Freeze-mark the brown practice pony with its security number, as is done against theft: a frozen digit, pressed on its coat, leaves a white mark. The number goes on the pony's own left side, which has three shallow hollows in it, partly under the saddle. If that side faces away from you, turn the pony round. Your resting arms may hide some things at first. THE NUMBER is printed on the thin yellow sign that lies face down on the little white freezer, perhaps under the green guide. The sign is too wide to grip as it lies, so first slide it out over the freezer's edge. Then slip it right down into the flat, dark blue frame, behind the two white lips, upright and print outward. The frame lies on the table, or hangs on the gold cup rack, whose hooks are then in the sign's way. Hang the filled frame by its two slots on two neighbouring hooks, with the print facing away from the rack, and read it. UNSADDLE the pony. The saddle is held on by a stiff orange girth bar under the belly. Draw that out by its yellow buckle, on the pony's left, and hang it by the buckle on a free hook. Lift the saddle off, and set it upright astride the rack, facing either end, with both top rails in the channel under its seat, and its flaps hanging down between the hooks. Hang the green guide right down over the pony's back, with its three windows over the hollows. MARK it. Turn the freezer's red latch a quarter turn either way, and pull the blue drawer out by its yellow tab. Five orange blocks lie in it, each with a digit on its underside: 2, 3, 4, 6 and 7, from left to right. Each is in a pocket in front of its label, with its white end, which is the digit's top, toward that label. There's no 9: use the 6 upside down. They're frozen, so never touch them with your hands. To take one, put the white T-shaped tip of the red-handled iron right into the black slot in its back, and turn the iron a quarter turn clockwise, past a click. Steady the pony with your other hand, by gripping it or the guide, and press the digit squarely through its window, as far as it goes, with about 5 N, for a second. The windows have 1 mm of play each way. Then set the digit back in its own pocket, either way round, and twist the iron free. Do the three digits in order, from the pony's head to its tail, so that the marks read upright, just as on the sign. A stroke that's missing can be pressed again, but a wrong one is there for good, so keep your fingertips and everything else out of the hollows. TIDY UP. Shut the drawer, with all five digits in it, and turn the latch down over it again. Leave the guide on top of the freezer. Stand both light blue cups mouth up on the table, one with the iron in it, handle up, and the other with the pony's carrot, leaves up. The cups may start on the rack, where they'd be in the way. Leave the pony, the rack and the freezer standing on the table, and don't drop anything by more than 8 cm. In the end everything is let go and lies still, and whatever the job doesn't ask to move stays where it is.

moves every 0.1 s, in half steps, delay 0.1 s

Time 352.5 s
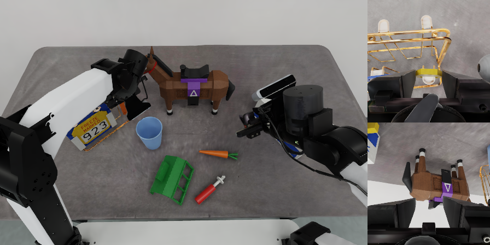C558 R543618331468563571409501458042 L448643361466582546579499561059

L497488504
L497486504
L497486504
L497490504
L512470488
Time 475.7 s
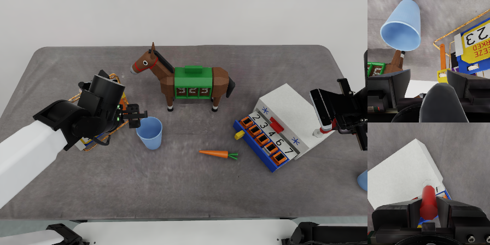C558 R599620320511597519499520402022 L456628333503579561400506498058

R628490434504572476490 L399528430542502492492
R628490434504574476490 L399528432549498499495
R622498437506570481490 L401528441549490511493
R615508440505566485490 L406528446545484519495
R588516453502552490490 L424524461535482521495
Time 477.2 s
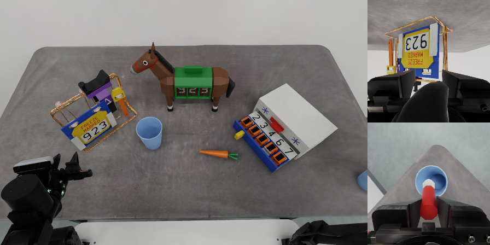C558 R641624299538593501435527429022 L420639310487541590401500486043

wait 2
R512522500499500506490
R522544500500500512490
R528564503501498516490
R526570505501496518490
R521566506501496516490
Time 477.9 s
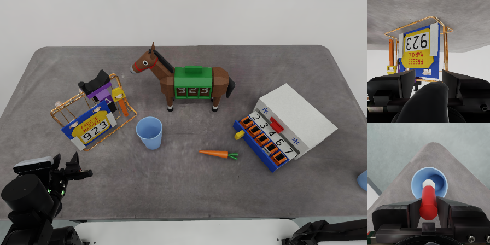C558 R645632299530595500432522430022 L420639310488541590401500487043

R517562505501496514490
R509538504502496509490
R507532503501498506490
R506532503501498506490
R504538501501498506490
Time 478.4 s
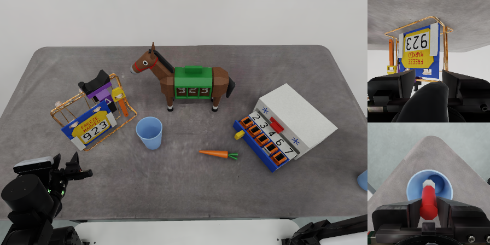C558 R648644299521598501430516430022 L420639310488541590401500487043

R504526501
R504520503499496504490
R502520502
R500520502499498504490
R502518500501498504490
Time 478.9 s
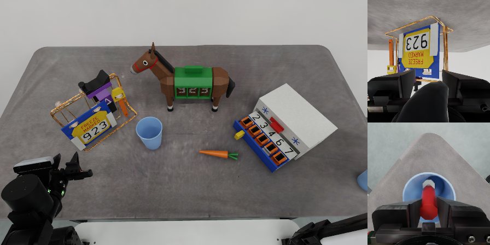C558 R649648299519598501430514430022 L420639310488541590401500487043

R502520500
R502520500501498504490
R500514502
R498508502
R498506500
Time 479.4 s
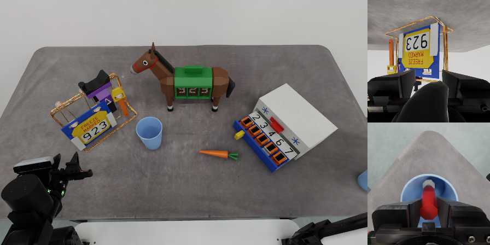C558 R650651299517598502430514430022 L420639310488541590401500487043

R498506500
R498504500
R498504500
R498504500
hold
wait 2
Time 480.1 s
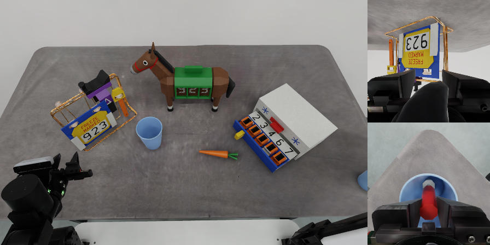C558 R649652299517599502430513430022 L420639310488541590401500487043

hold
R500500500500500502514
R500500500500500502514
R500498502500500500512
R500496502
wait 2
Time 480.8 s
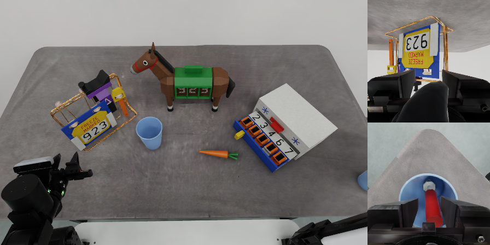C558 R649652299516599502430513429034 L420639310488541590401500487043

hold
R496468499
R490436498
R478420500498498500500
R463424501495496503500
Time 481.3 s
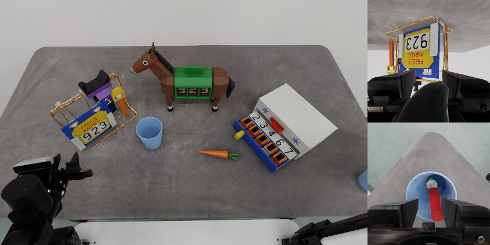C558 R648642300518598503431514429034 L420639310488541590401500487043

R422460516485486503500
R385490529479476502500
R363514537476466500492
R364520531477464494492
R366522532478458490491
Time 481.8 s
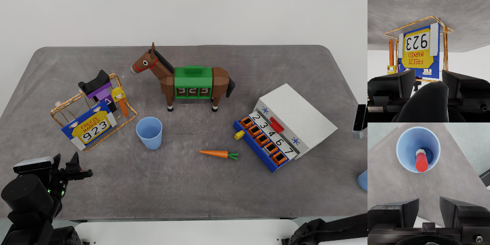C558 R626637307518598495447505415030 L420639310488541590401500487043

R368520530478454486495
R370522531481450480493
R370524531484446479495
R372526531488446475493
R372528531493444472495
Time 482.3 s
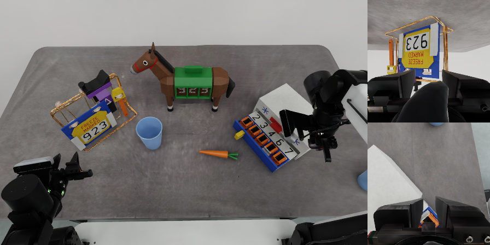C558 R592642316533594493489496401018 L420639310488541590401500487043

R374532533500446469493
R375536538504448468495
R377542540512452470495
R378546544518454471500
R388552546521460473500
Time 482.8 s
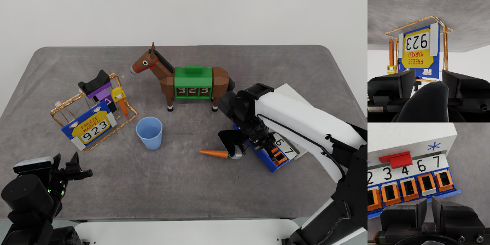C558 R560652324552584512533493406008 L420639310488541590401500487043

R395554548523466474500
R421548542522476480494
R443542534519482485494
R474520522514492492500
R492506511509498496500
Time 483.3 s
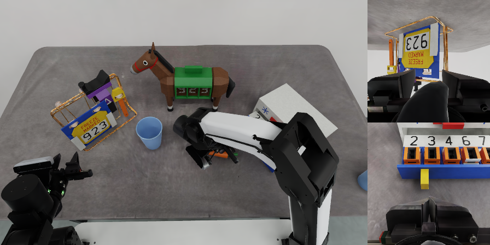C558 R540664332559573535553498415000 L420639310488541590401500487043

R501498504
hold
hold
hold
hold
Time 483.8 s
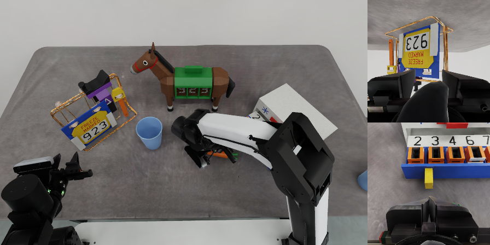C558 R539664333559571537553500415000 L420639310488541590401500487043

hold
hold
hold
R515510509
R529520518
R540516526
